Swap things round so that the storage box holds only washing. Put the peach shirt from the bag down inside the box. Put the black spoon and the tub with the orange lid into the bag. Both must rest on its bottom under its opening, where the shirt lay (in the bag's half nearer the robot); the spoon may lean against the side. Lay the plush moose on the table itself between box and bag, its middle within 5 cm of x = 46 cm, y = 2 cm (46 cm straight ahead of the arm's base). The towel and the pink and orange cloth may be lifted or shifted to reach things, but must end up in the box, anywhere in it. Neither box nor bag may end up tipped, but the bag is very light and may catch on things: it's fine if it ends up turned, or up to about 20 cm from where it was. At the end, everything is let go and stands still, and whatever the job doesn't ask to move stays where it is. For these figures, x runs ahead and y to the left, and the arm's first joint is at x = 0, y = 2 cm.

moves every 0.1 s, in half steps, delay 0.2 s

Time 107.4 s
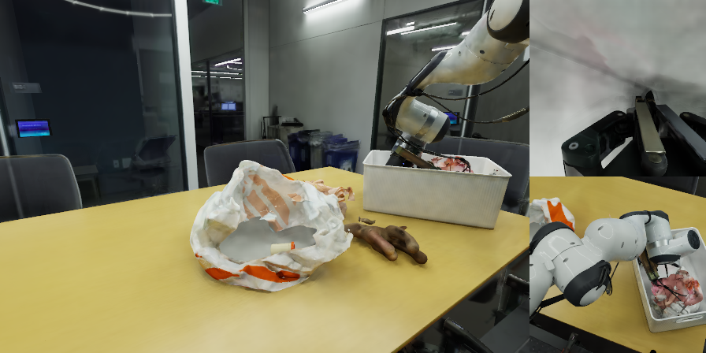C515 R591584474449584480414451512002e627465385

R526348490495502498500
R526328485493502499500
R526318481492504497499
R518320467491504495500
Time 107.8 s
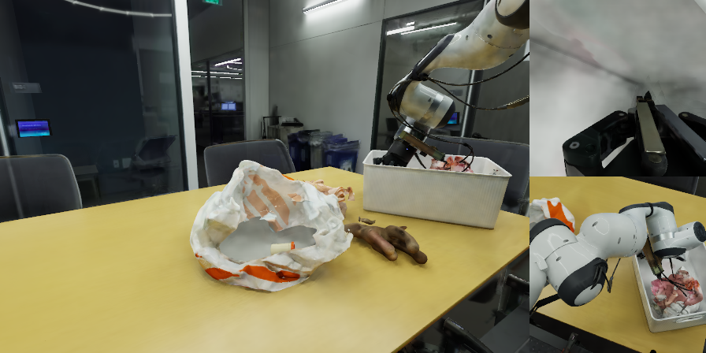C515 R592570476448583481415449510001e627459382

R511326457493502494500
R492364435497490488500
R479402417500476482500
R477440418500474482500
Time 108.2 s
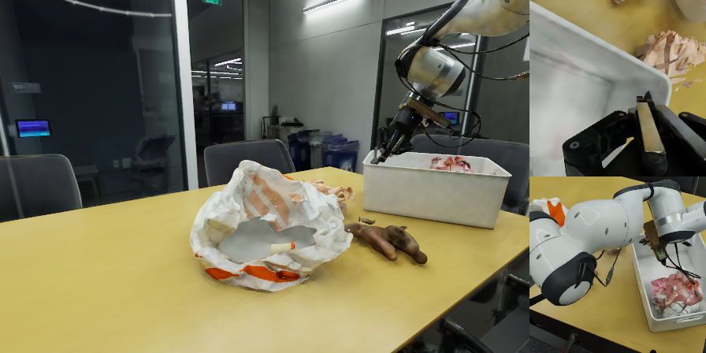C515 R592546476447583482415448510001e628449375

R465466411502472481500
R463478407505468482500
R462484405507466481500
R460482404511466482500
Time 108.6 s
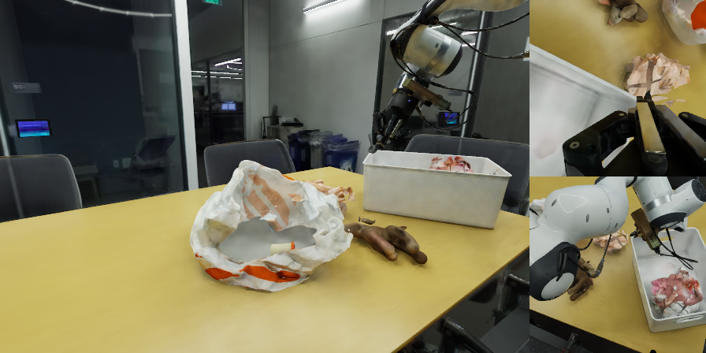C515 R586537467454586478412452498001e625441368

R460480404513466481500
R461478403515466480500
R462478405515466480500
R465478406516466482500
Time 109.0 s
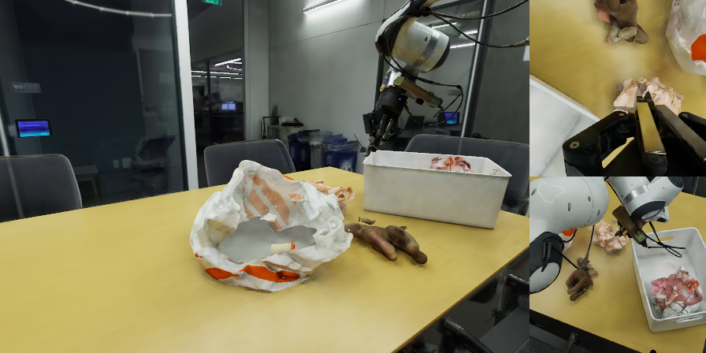C515 R576537456463589474411458481001e621435362

R466478408516466482500
R467478410516466482500
R466478412516466482500
R465478415516466482500
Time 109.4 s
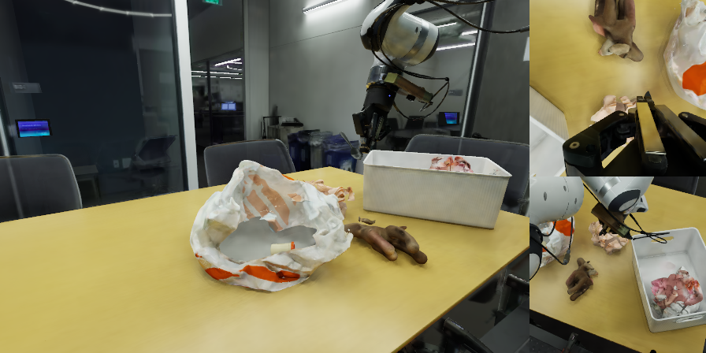C515 R567536443473593475414465464001e617430353

R465478415516464482500
R465478417516464482500
R465478419517466483500
R465478421518466483500
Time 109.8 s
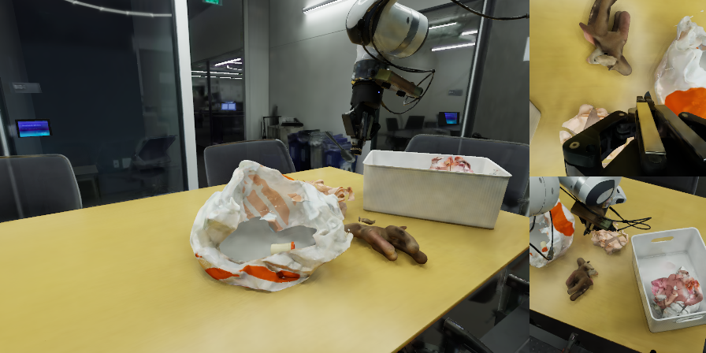C515 R557535431483596476420473447001e615426345

R466480423518466483500
R467480425518466483500
R466480428518466483500
R464480428518468483500
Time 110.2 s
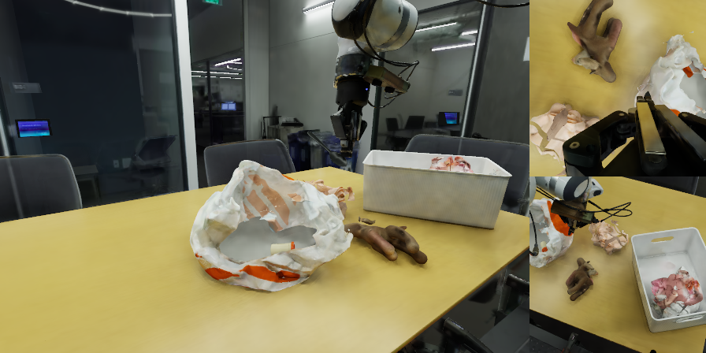C515 R548534419493598480429480432001e613423339

R463480431518468483500
R461480432518470483500
R461482435521470484500
R459482435521472484500
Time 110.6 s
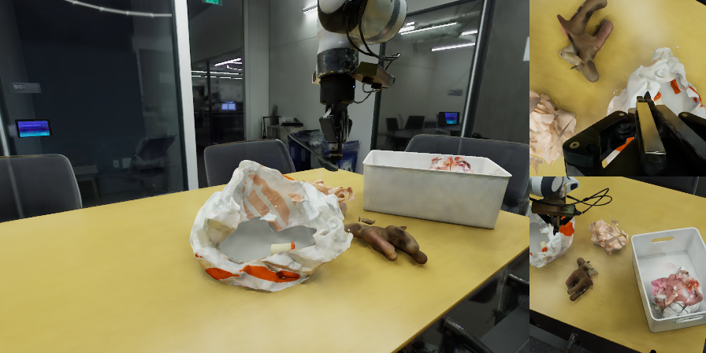C515 R539534407502599485443488419001e611422333

R459482435521472484500
R460482437521472484500
R459482440521472484500
R459488442522472485500
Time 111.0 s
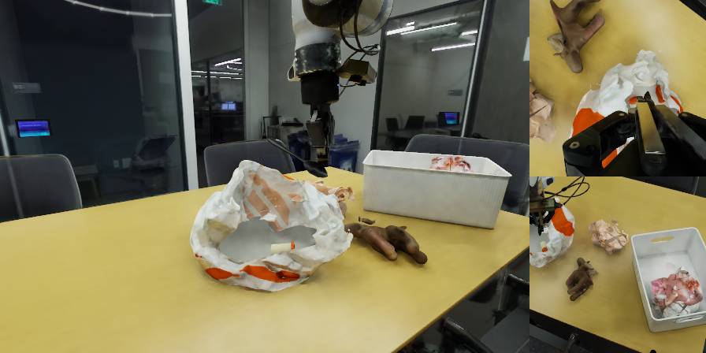C515 R530534395509599492459496409001e609421329

R458492443522472485500
R461498450522476485500
R472496469516484488500
R477504480515488489500
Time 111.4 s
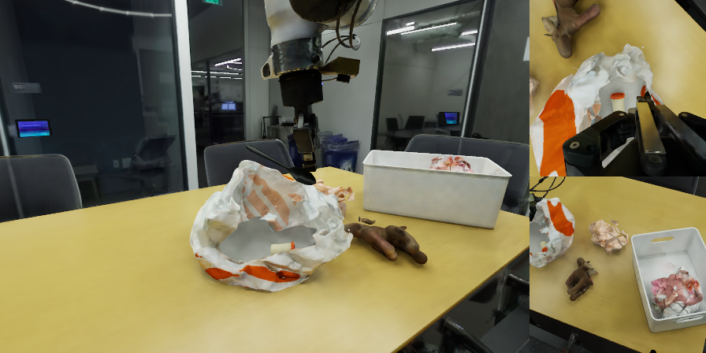C515 R522534383515599501476505403000e607421327

R482506491513490490500
R482508495514490491500
R480506494512492492500
R480502496513494494500
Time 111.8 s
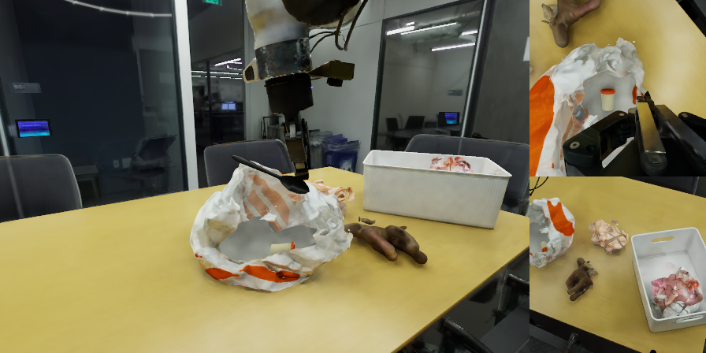C515 R518536377519598507486510401000e605422327

R480498500511496495500
R480494505512498497500
R482494508512500497500
R480492509512500497500
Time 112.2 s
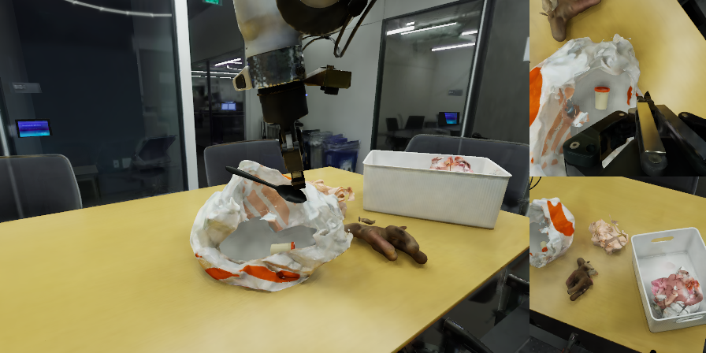C515 R516539373521597510493511401000e603422328

R480492509512500497500
R481490511510500498500
R484486514511502499500
R489484518511504499500
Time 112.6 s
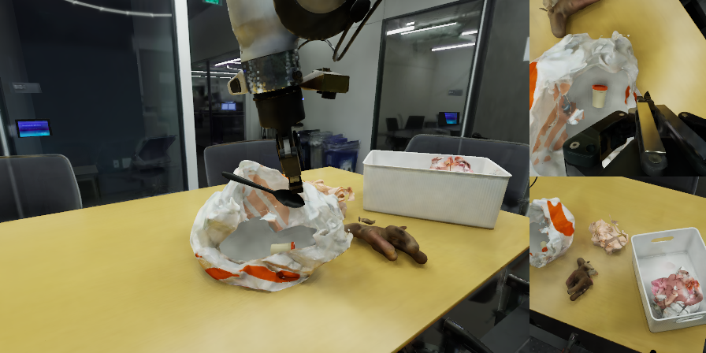C515 R515541372522597512496513401000e602423328

R490482520509506500500
R490482520509506500500
R490482520509506500500
R492486517508504498500
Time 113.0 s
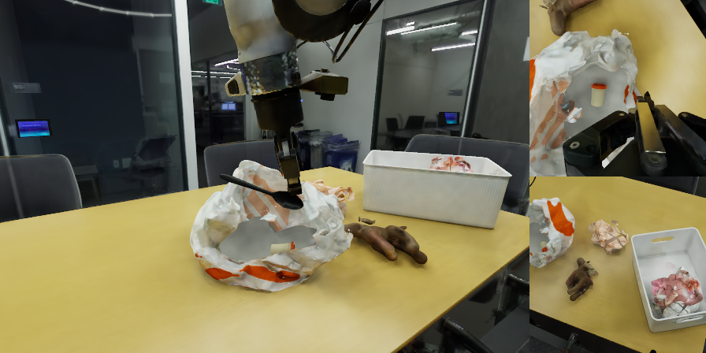C515 R514541371522597513497514401000e602423328

R496490511505504497500
R501496502
hold
hold
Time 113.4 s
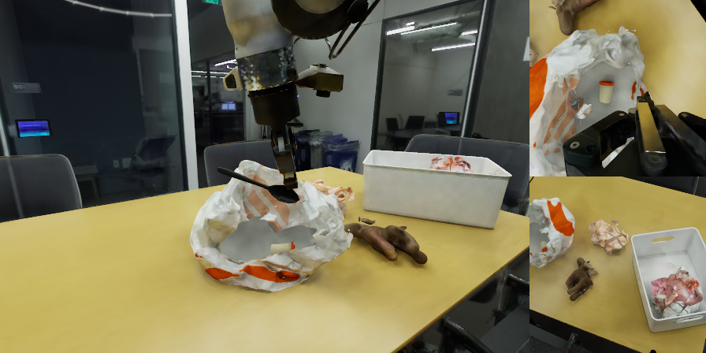C515 R512539374522596516494518402000e601423329

hold
hold
hold
hold
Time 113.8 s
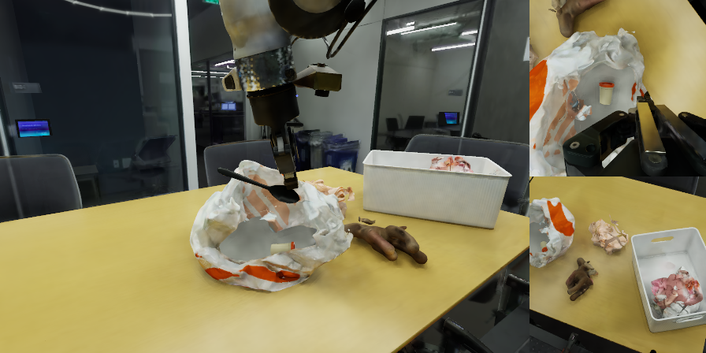C515 R513539374523596516494518402000e601423329

hold
R500528504501500497500
R500558509503500492500
R499586512504500489500
R498580510502500490500
R493586514501500493500
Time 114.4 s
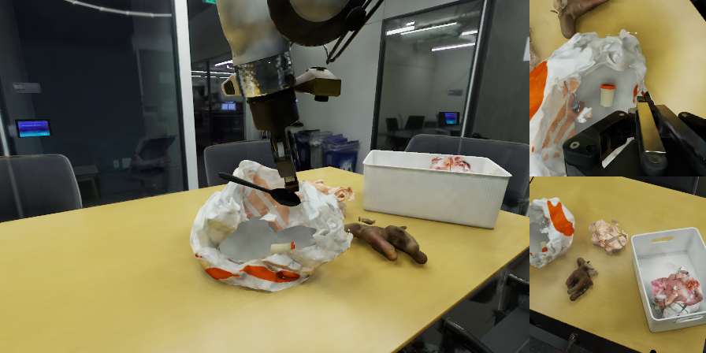C515 R514544374526595518495520402000e599425332

R490586522502500495500
R490582525502500495500
R490586531
R488590536
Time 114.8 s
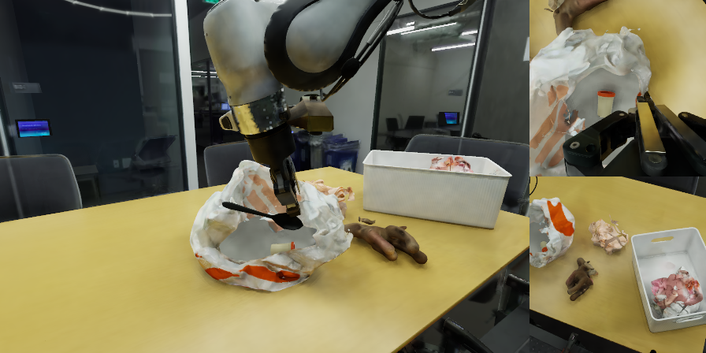C515 R515554376531593519497522402000e593429338

R488570532
R489566529
R490560525
R491544518
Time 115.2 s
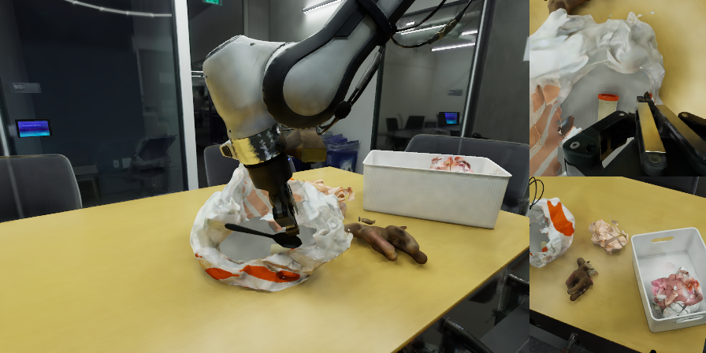C515 R515566381533592520497522402000e588435344

R491544513
R490542511
R490542511
R491532509
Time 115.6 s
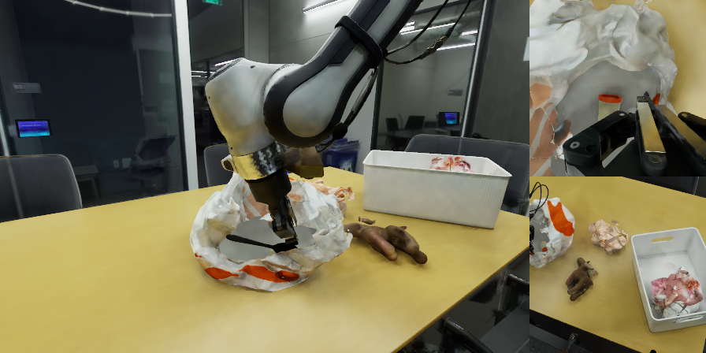C515 R515572383533592519497521402000e586438348

R493530508
R493526508
R493526508
R493526508
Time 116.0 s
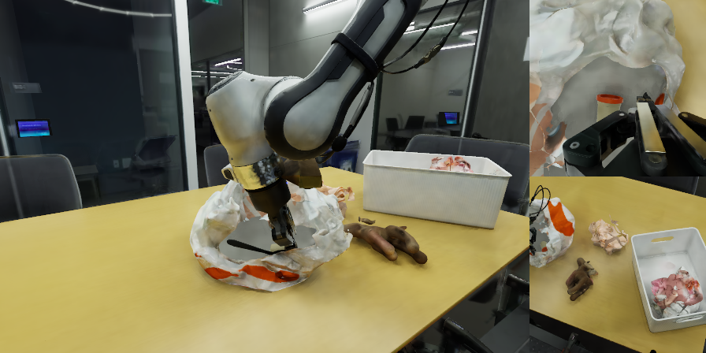C515 R515577384533592519497521402000e584441350

R492526506
R492526506
R494522505
R494516505500500504520
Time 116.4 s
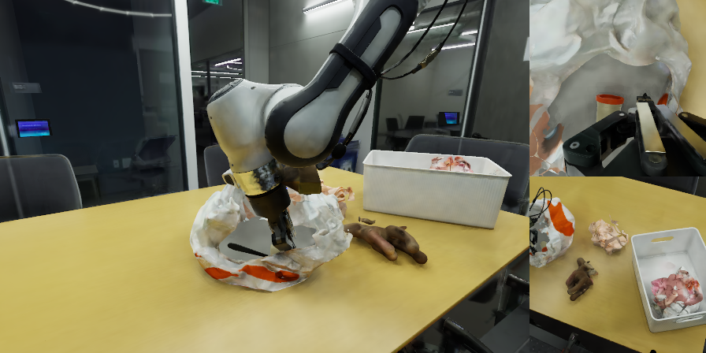C515 R514579385533592519497522402000e583442351

R493512503500500504520
R493508503503500505518
R495506503503500505509
R495506503
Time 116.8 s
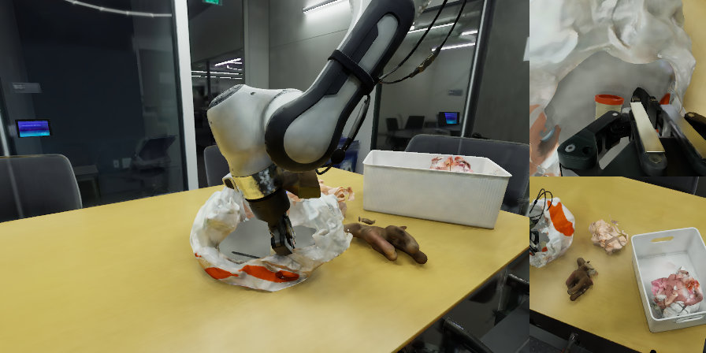C515 R514581385533592519496521402016e582443351

R498504501
R502504499
R505502497
R505502496
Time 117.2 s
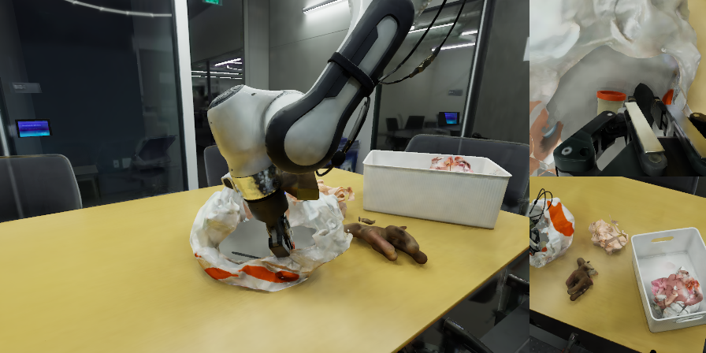C515 R513582386531593520496522403021e582443351

R505500496
R505498497
R504498498
R504498498
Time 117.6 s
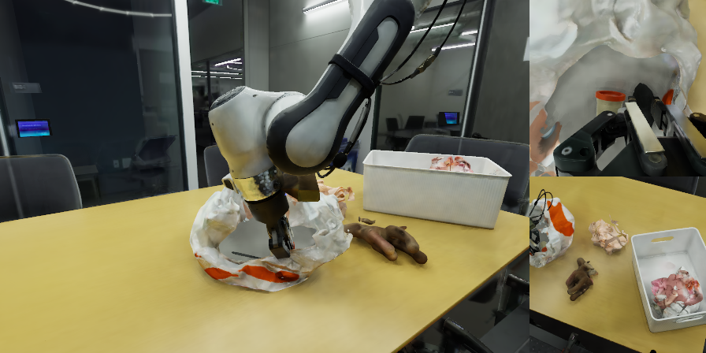C515 R513582386531593520496522403021e582443351

R504498498
R504498498
R504498498
R504498498
R504498498
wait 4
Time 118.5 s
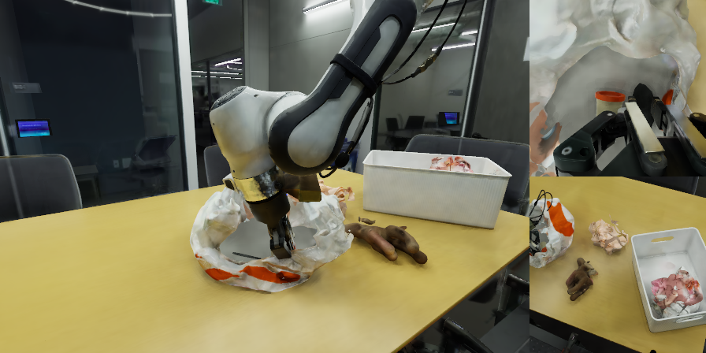C515 R514582385531593520496522403021e582443351

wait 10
R486456493
R473416484
R459378473
R454354464
R458344467494498496500
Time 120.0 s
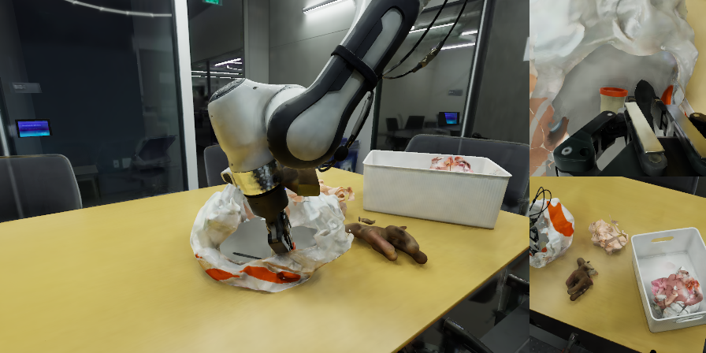C515 R512577386530593521495524403021e583441349

R467346471493498494500
R497362504494494501530
R524376533495490504530
R550410554494488507540
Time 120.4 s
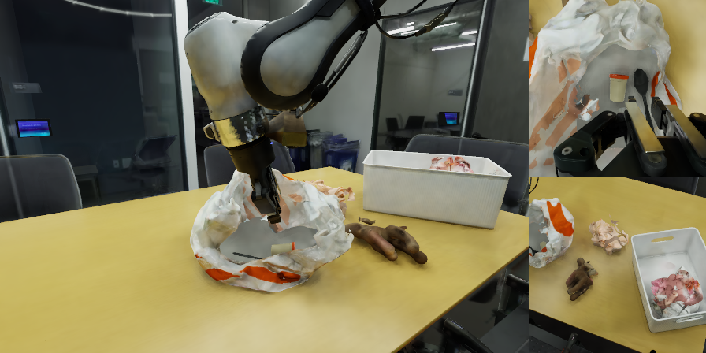C515 R505555382529593523495526404022e588434342

R568436561494490507540
R575458560495490509538
R573474556495488509534
R571480557496488511526
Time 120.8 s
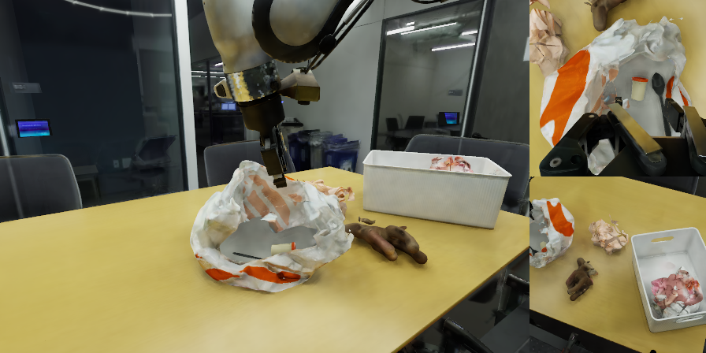C515 R510539391525593526497528404055e596427336

R568482556496488511516
R569486558497488512507
R567490559499488512500
R567492559499488512500
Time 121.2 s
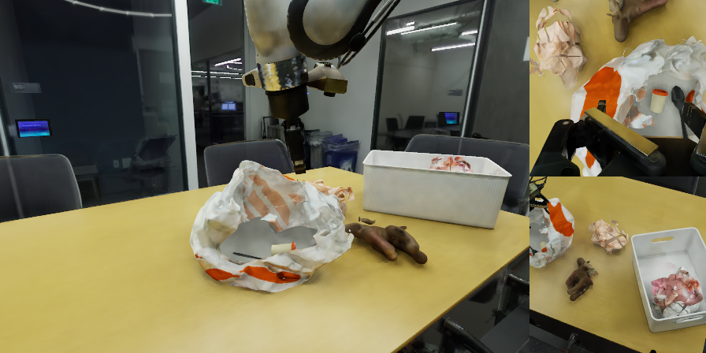C515 R520536402520594528499529404085e603423332

R566494560499488512500
R566494560499488512500
R565494563499486512500
R563494563499486512500
